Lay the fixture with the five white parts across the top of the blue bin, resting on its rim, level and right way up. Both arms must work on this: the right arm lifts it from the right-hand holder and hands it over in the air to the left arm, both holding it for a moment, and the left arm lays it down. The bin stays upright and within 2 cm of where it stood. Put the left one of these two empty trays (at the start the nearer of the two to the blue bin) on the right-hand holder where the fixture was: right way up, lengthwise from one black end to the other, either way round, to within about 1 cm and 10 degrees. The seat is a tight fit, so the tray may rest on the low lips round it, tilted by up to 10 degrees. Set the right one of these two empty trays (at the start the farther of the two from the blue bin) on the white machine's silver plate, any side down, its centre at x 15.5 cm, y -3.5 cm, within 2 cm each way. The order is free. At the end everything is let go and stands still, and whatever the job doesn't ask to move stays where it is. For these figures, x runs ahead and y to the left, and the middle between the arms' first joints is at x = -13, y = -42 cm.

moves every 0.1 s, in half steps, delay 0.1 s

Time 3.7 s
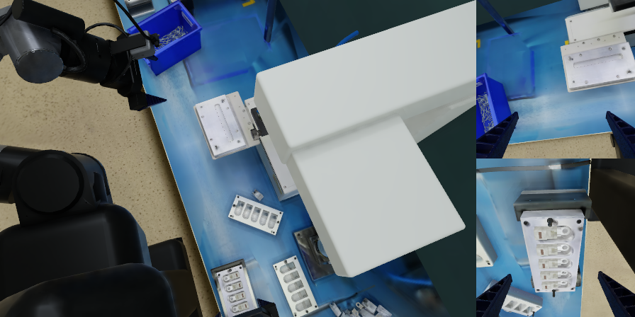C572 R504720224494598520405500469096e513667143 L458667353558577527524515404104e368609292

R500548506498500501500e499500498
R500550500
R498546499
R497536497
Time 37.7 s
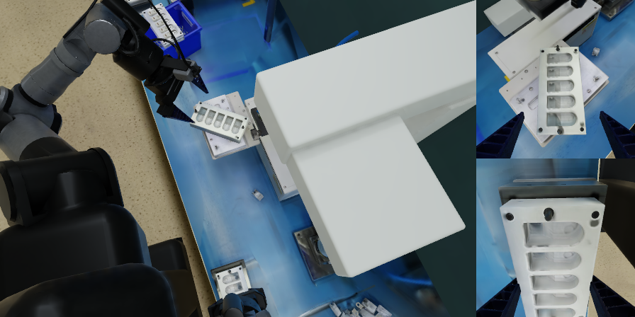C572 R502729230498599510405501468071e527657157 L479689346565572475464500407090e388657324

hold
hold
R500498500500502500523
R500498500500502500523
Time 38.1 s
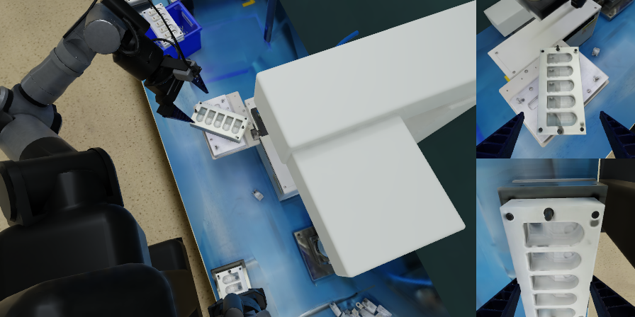C572 R502729230498599510405501469072e527657157 L479689346565572475464500407090e388657324

R500500500500500500519
hold
hold
hold
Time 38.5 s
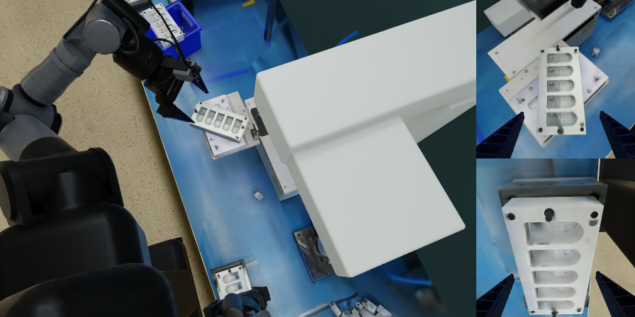C572 R502729230498599510405501469092e527657157 L479689346565572475464500407090e388657324

hold
R500490500
R500478500
R502454501
R502438501
R503446503
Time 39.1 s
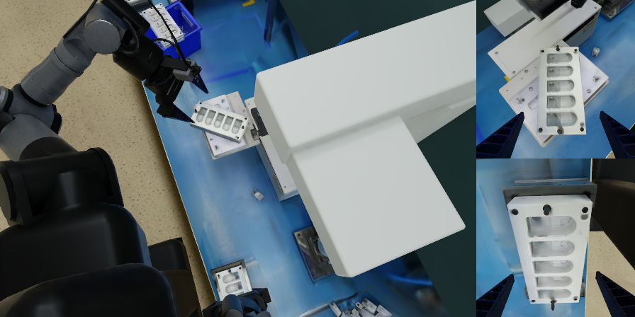C572 R501723230497599510405500469092e528655158 L479689346565572475464500407090e388657324

R503462503
R501482502
R502494501
hold
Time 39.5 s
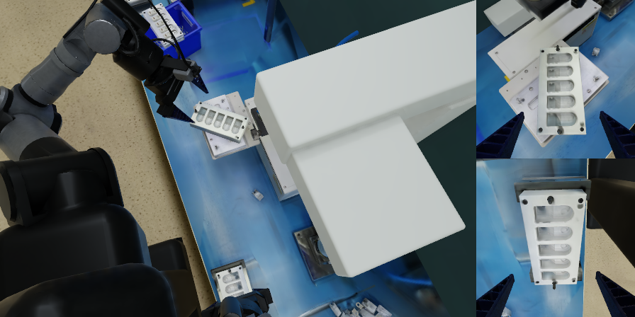C572 R502717230497599510405501469092e530651159 L479689346565572475464500407090e388657324

hold
hold
hold
hold
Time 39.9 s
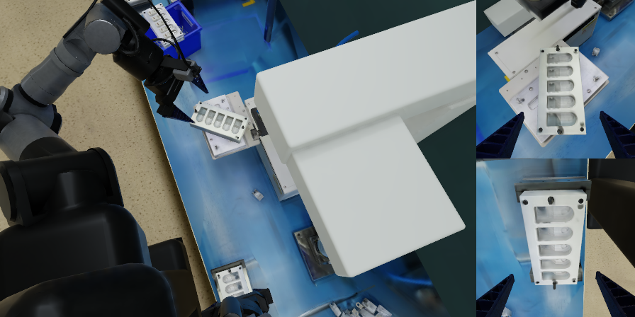C572 R502717230498599510405501469092e530651159 L479689346565572475464500407090e388657324

hold
hold
hold
hold
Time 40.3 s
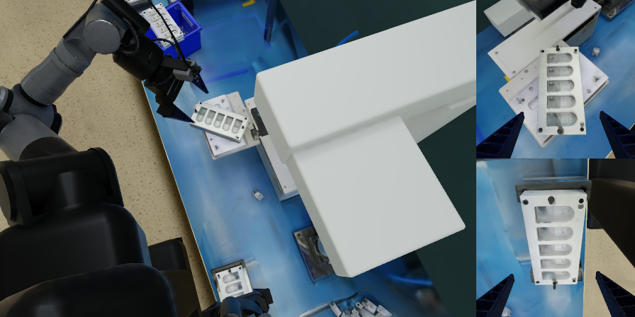C572 R502717230498599510405501469092e530651159 L479689346565572475464500407090e388657324

hold
hold
hold
hold
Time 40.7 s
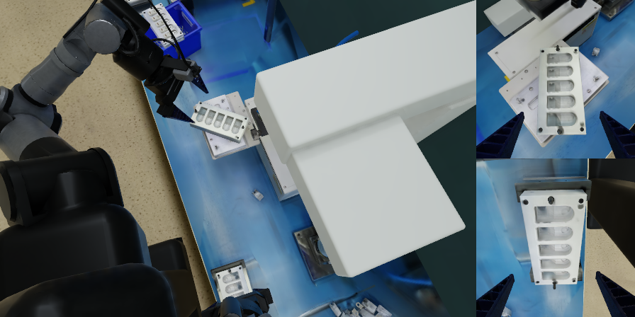C572 R502717230498599510405501469092e530651159 L479689346565572475464500407090e388657324

done
